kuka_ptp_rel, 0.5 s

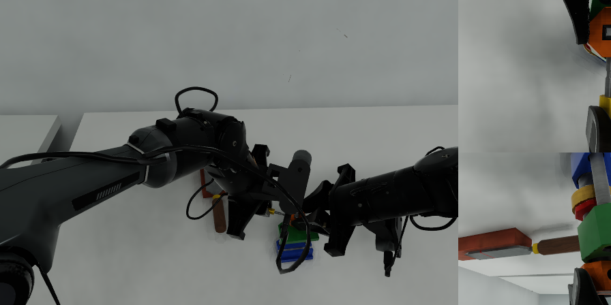R joints 19 98 -48 75 36 65, 315 -71 104, 26 66 -71, -94 34 -3, 25. L joints -39 110 -82 -11 45 80, 335 -11 101, 15 -31 -94, -91 33 -26, 8. Camera 25 29 580, 67 2 -74, -2 -100 -5

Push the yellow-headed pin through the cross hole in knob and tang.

R: GRIP(0.0)
L: PTP_REL {A1 -1.66, A2 0.62, A3 -0.92, A4 0.68, A5 -0.17, A6 -2.21}
L: GRIP(0.0)
